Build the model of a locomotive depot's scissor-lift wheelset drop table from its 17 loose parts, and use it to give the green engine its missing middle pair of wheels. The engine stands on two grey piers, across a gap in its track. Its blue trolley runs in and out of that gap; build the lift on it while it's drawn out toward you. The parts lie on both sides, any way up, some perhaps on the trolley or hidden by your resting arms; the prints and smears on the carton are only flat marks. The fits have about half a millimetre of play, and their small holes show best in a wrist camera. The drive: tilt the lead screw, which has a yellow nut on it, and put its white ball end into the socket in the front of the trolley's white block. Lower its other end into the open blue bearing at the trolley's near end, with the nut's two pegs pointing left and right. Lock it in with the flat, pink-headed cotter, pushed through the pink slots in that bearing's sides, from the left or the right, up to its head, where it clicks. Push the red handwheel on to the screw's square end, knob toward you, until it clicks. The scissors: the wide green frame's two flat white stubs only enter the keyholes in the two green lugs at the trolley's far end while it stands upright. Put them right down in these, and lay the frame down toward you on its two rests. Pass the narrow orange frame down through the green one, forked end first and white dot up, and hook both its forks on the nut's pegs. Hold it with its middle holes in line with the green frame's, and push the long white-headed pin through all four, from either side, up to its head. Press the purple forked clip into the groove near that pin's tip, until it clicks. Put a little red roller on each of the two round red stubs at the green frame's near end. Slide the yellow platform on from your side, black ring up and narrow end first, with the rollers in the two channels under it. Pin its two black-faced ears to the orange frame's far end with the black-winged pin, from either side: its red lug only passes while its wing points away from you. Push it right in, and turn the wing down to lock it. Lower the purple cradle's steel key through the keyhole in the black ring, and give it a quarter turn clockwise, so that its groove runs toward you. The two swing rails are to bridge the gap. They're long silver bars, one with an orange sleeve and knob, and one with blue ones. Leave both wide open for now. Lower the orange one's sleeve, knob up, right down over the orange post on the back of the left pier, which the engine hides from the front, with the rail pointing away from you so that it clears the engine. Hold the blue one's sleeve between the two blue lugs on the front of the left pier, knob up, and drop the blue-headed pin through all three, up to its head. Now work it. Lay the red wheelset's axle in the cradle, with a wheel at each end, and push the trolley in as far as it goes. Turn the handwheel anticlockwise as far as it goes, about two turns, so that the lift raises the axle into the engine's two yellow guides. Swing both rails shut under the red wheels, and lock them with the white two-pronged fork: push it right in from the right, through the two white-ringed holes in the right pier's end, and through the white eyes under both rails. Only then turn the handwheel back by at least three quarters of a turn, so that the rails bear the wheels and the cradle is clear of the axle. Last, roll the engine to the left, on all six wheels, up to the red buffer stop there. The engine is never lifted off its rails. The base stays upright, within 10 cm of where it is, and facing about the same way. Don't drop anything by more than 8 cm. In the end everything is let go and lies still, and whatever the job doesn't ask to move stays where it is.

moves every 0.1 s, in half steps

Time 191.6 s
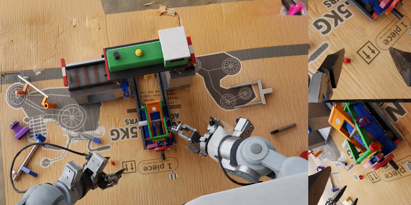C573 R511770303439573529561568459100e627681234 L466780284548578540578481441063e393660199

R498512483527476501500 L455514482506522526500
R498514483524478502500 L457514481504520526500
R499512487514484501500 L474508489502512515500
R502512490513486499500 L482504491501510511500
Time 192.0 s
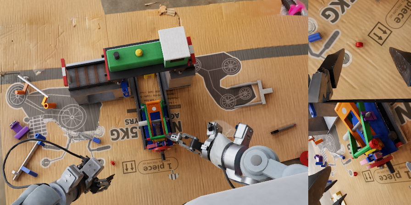C573 R510772301433568531565573478100e629679235 L459783281541584536572495431063e390656201

R497506495518484501500 L476508490502510515500
R498508491516484502500 L476508490503510513500
R501508494508492500500 L491504494500506506500
R501508494515488500500 L497502497
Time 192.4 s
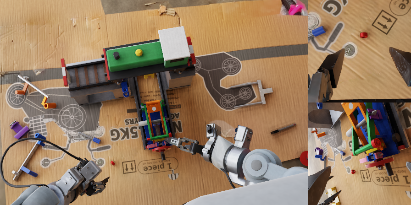C573 R509772300430563532565576493100e630678236 L455784280536586536569501428063e390655201

R496506493524478502500
R499512489527476501500
R500514492529476501500
R498512491528476503500
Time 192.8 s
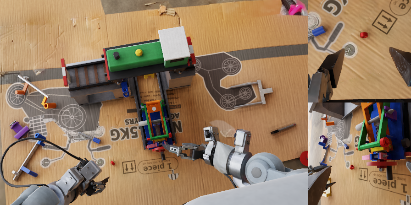C573 R508772298423555531562576519100e631678239 L455784280536586535569501427063e390655201

R500514492527476501500
R500514492527476501500
R498512491528476503500
R503510497516486500500
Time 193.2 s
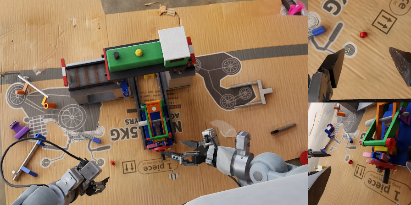C573 R507774297417548528556571543100e630678242 L455784280536586535569501427063e390655201

R504508499
hold
hold
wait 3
L501504502500500500476
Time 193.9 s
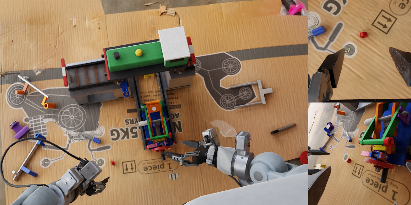C573 R508774297417548528556570544100e630678243 L455784280536586535569501427060e390655201

L505510505500500500476
L505510505500500500483
L501512504500500500495
L501514504
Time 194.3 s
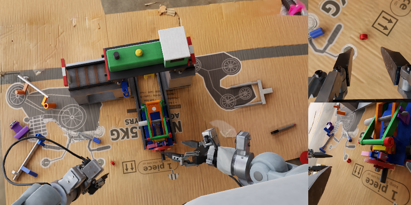C573 R508774297417548528556570544100e630678243 L456786281536586535569501427039e391657202

L503512505
L503510505
L503512505
L501512502
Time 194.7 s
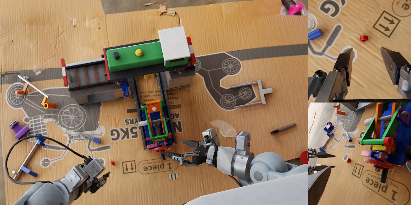C573 R508774297417548528556570544100e630678243 L457788282537586535569501427039e392660202

L503512503
L503512505
L503510505
L501512504502498499500
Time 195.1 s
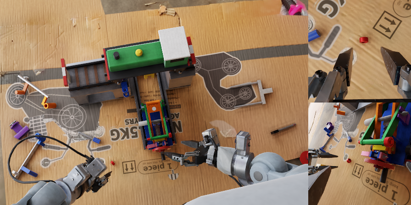C573 R508774297417548528556570544100e630678243 L458790283537586536569501427039e393662203

L503514505
L501512502
L501512502
L503514505
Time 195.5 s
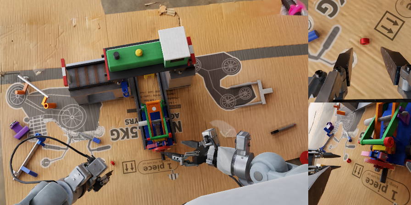C573 R508774297417548528556570544100e630678243 L459792284537586536569501428039e394664203

L503512505
L503510503
L503512505
L503510505
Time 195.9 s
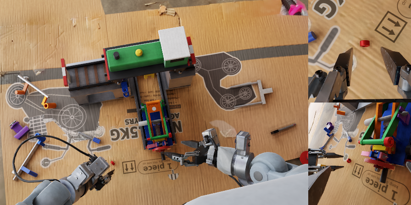C573 R508774297417548528556570544100e630678243 L460794284537586536569501428039e396666204

L503512505
L503514505
L503510505
L503510505
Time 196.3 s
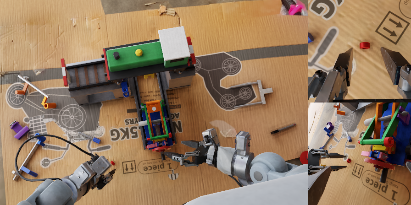C573 R508774297417548528556570544100e630678243 L460797285537586536569501428039e397668204

L503512505
L503512503
L501512504
L503512505
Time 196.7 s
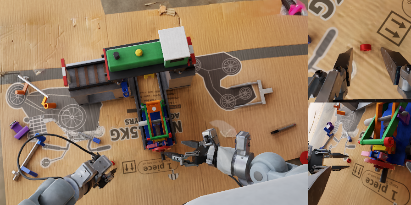C573 R508774297417548528556570544100e630678243 L461799286537586536569501428039e398670205

L503508503
hold
hold
hold
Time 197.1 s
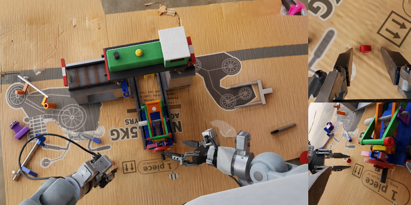C573 R508774297417548528556570544100e630678243 L461799286537586536569501428039e399670205

L500500502500500500461
L500500502500500500461
L500500500500500500473
L500500500500500500486
